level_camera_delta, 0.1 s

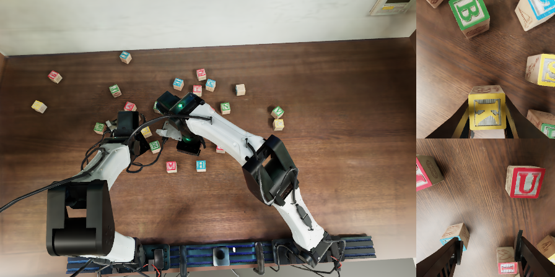R -53 839 302, 2 100 -1, 25 0 97, 56. L -256 872 306, -22 92 32, 83 0 56, 30. Camera 908, -1 93 36, 100 1 0

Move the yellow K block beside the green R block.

R500500500500500500501 L501506501500501500484
